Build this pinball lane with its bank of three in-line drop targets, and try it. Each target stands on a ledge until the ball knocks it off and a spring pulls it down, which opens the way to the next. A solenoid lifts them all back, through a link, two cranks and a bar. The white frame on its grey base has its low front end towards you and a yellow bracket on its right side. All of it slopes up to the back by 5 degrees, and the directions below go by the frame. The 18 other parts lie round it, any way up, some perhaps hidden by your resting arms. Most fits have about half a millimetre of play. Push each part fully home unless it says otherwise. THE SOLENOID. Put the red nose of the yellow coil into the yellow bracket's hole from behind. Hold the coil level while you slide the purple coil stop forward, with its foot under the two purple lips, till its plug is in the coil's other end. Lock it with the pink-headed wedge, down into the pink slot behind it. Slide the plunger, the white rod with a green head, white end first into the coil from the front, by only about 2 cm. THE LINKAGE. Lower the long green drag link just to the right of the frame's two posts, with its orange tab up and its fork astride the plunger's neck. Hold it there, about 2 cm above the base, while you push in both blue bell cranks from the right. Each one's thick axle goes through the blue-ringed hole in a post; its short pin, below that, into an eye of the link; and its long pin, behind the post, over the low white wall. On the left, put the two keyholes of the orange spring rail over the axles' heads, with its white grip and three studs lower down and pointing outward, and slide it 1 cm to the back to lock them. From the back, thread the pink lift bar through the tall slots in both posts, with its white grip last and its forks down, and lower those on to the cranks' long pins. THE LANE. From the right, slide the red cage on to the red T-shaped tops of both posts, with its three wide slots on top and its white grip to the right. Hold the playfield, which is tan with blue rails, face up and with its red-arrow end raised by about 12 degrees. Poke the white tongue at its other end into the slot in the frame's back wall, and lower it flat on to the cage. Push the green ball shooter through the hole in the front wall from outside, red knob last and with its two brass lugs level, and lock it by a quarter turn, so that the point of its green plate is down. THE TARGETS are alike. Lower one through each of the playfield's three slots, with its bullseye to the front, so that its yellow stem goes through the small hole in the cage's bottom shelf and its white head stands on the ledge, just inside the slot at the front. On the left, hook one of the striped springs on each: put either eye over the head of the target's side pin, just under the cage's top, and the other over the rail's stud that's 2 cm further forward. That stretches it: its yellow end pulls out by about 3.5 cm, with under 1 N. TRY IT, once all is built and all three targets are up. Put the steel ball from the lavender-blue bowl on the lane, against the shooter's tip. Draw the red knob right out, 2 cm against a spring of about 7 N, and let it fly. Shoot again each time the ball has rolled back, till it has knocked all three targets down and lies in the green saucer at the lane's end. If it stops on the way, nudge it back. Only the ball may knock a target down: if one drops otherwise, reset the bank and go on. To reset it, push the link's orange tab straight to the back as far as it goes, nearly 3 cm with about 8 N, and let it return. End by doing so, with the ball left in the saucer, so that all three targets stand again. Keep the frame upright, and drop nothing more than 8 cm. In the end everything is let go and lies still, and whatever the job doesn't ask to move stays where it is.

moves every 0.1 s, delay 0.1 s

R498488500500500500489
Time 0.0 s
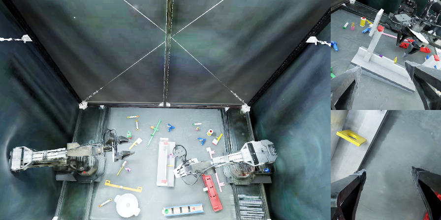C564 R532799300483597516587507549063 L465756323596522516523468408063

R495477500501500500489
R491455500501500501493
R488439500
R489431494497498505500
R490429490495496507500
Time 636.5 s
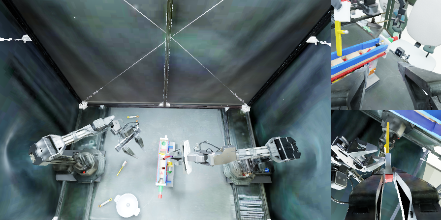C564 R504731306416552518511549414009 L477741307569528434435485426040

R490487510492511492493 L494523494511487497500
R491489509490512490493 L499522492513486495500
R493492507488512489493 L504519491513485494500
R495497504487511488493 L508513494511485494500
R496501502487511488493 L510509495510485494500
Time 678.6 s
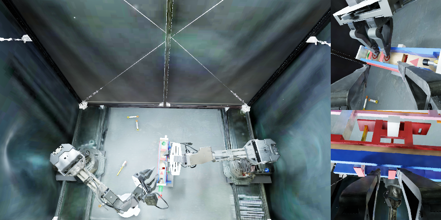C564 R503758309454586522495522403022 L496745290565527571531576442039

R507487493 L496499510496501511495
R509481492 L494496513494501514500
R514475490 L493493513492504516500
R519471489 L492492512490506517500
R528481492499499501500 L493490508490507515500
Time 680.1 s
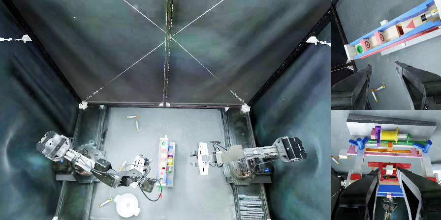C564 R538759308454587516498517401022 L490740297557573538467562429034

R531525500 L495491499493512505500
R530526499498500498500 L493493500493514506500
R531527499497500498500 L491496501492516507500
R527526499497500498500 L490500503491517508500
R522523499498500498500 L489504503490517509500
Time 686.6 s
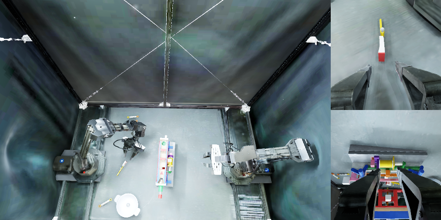C564 R556772309454588512499513401022 L450805315458551425413500549033

R500505498 L495502491
R500505498 L495502490
R500505499 L496500492
R500505499 L495501492
R500505498 L495501492
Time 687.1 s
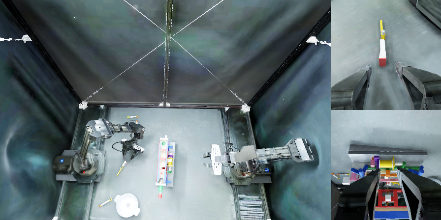C564 R556772309454588512499513401022 L448807312459552425413500549033

R500505498 L495501492
R500505499 L497499494
R500505499 L498498496
R500505498 L497498496
R500505498 L497498496
R500505499 L498498497
R500505499 L498498497
R500505498 L498498497
R500505498 L498498497
R500505498 L498498497
R500505499 L498498497
R500505499 L498498497
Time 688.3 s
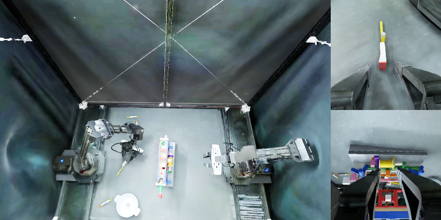C564 R556772309454588512499513401022 L448808311458552426413500549033

R500504499 L499499498
R500504499
R500504499 L500500500500500500467
R500503499 L500500500500500500467
L500500500500500500480
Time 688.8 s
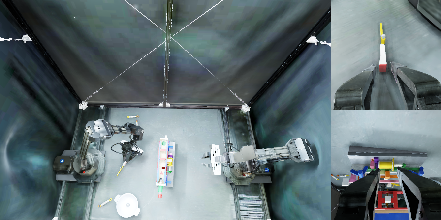C564 R556773308455589512499513401022 L447807310458552426413500549015

L500500500500500500492
L500500500500500500492
L499500500500500500492
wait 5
R499499500502498499500 L500493500
R498499500503495499500 L500487500
R496497500506492498500 L501476500500501500492
R494494499507490498500 L501470500501502500492
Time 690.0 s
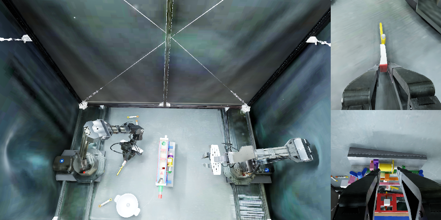C564 R556774309457589513502515401022 L447804310458553426413501550010

R491492499510486498500 L508474503505506495492
R489491499511483498500 L515481505509510491492
R488490498512482497500 L521486506511513488492
R488490499513482497500 L524487506512514487492
R487489498513481497500 L526487505512514486492
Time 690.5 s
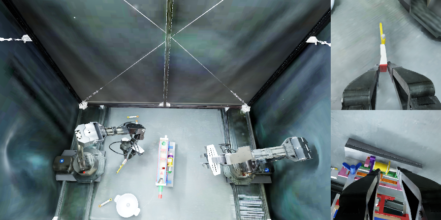C564 R554773309459590517524529407022 L451795311455563437420504560010

R487489498513481497500 L527486505511514485492
R487489499513481496500 L527484504511514484492
R486489499513481496500 L528482503511514484492
R486488498513482496500 L529479501511513484492
R486488498513482497500 L530477500511513484492
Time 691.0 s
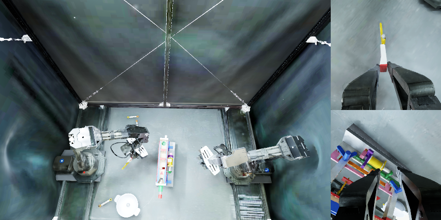C564 R549771308461589523551542425022 L460789312459581457436508577010

R486488497513481497500 L530475499511513484492
R486488498513481496500 L530473498510513483492
R485488497514481496500 L530470496510513483492
R485488497514482496500 L530468495510513483492
R485487497513482496500 L529466492510513482492
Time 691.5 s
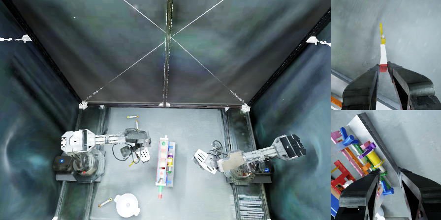C564 R544769307462587530573548451022 L470779310472593477455508589010

R485487497513482496500 L529464491509513482492
R485487497513482496500 L527461490509512482492
R485486496513482496500 L526460490509511482492
R489488496509488498500 L520471493506508487492
R489488497509489499500 L518470492505508487492
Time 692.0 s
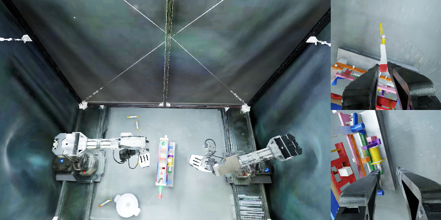C564 R540767306462585537586547481022 L478765306492599493475505597010

R487488497510486498500 L519466491506508486492
R489488496509488498500 L517469491505507487492
R489488496509488498500 L516467489505507487492
R488487496510487498500 L516464489505508486492
R489487496509489498500 L514466489505507487492
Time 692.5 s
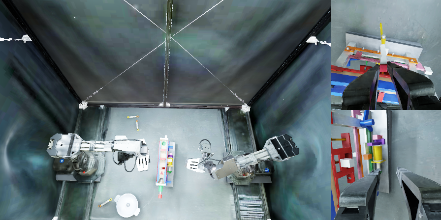C564 R536766305461582542591541504022 L483752301510600501488500599010

R488487496509489498500 L514464488504507486492
R488487495510487497500 L513461488505508485492
R488487495509488498500 L513463488504507485492
R488487495509488498500 L513462487504507485492
R487486495510487498500 L514460486504508484492
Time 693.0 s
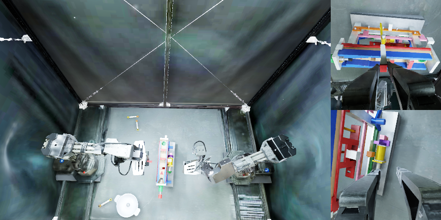C564 R533765304460580545592533522022 L486741297526596505498495600010

R489486495509489498500 L513464487504507486492
R488485494511488498500 L521469486503506486492
R486485493513486496500 L529473486503507485492
R484484491514484495500 L535491489502505488492
R484483491514484495500 L537509494502502494492
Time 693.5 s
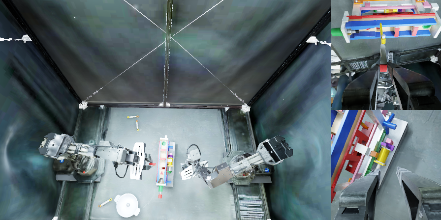C564 R529763302458575551587517546022 L493728291546588505508490599010

R484482491514484495500 L532517498
R484482490514484495500 L528516500
R484482489515484495500 L519508500
R484481489515484496500 L513503501
R484482488515485496500 L510500502
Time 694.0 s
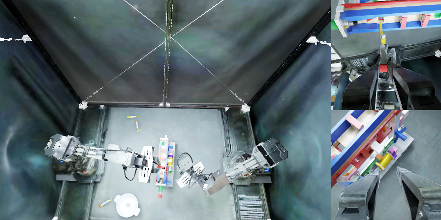C564 R524760299455569556575496565022 L500734289547588506510489599010

R484481488515486495500 L509499503
R484480487515486495500 L508499502
R485480487515486495500 L508499502
R485480486515486495500 L508499502
R485480485515486495500 L508499502
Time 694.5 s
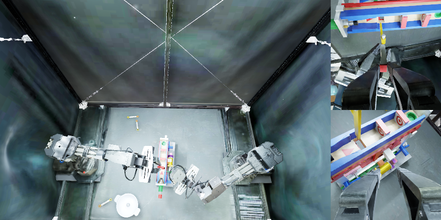C564 R518757294451561562555467576022 L500734289547588506510489599010

R486479485515487496500 L508499502
R486479484515487496500 L507498502
R487479483516488495500 L504498502
R487478483516488495500 L502500501
R488478482516488496500
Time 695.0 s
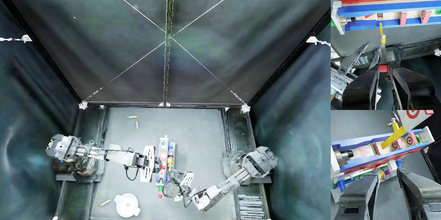C564 R513754289446552566536443574022 L502734290548588506509488599010

R489478483514489497500
R492480487509492499500
R493481489507494500500
R494481490507495500500
R495482489506495501500
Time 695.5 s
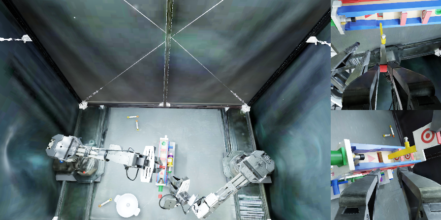C564 R510752284442545568520427565022 L502734290548588506509488599010

R497484492503497502500
R497484492503497502500
R497483492504496502500
R497483492503496502500
R497483492503497502500
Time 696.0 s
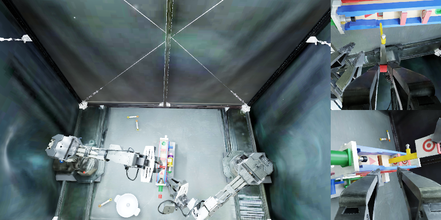C564 R509751282441541569514420559022 L502734290548588506509488599010

R497483493503497502500
R498483494501497503500
R499484495500498504500
R499485496499499504500
R499485496498499504500
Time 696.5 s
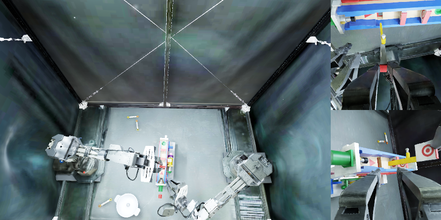C564 R508750281440539570510418556022 L502734290548588506509488599010

R500485496498499504500
R500485497498499504500
R500486497498499504500
R500485497498499504500
R500486497498499504500
R500486497498499504500
R500486497498499504500
R500486497498499504500
R500486498498499504500
R500486498498499504500 L498501502499500498492
R501486497498499504500 L496504502499500496492
R501485497498500504500 L494507503499500496492
R501486497498499504500 L493506503500500496492
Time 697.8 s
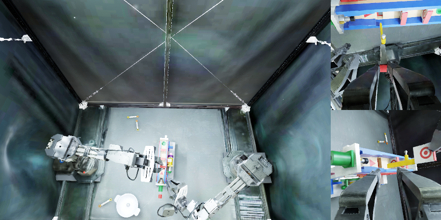C564 R508750281440539570510417556022 L503735290550586505509489599010

R500485497498499504500 L494506503
R500486497498499504500 L496507502
R501486497498499504500 L497507501
R500486497498499504500 L497507501
R500486498498499504500 L496505501
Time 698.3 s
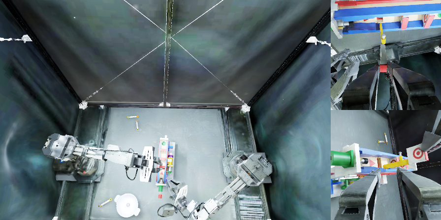C564 R508750281440539570510417556022 L502739290553585505509488599010

R500486497498499504500 L496503502
R501486497498499504500 L496501502
R501486497498499504500 L496500502
R501486497498499504500 L496500501
R500486498498500504500 L496499501
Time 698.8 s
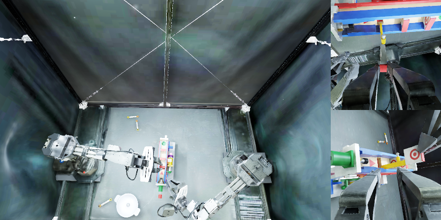C564 R508750281440539570510417556022 L502739291553585505509488599010

R501486497498499504500 L497499501
R500486498498499504500 L498500501
R500487498498500504500 L498500501
R500487499498500504500 L498500501
R500487499498500504500 L498499501
R500487498498499504500
